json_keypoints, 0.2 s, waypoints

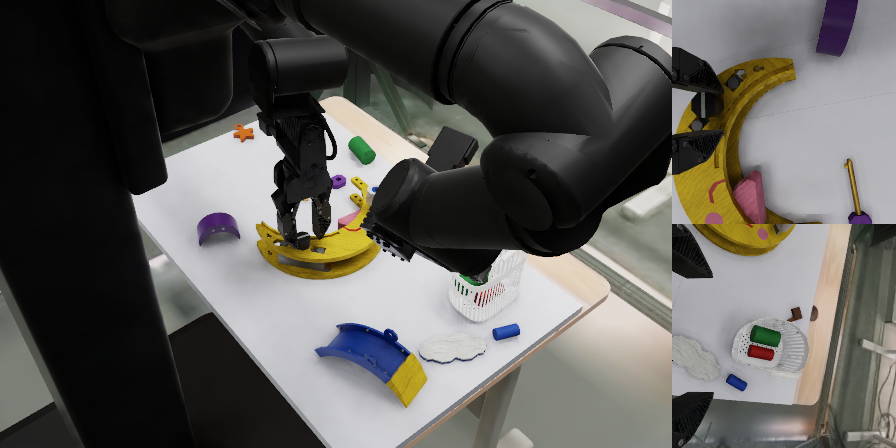R 242 -263 176, 55 15 -82, 26 -97 -1, 108. L 169 -6 72, 3 1 -100, 98 -18 2, 41. Camera -320 -720 898, 45 58 -68, 79 -61 0
{"right": {"points": [175.8, -281.0, 274.1, 225.4, -200.7, 176.1, 258.8, -324.3, 175.4]}, "left": {"points": [166.0, -7.1, 192.1, 199.2, -11.4, 72.9, 139.4, -0.3, 71.4]}}

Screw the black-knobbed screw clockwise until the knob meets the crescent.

{"right": {"points": [176.1, -281.0, 274.1, 225.6, -200.7, 176.1, 259.0, -324.2, 175.3]}, "left": {"points": [162.9, -9.1, 191.1, 193.7, -3.0, 71.2, 132.7, -14.8, 71.0]}}
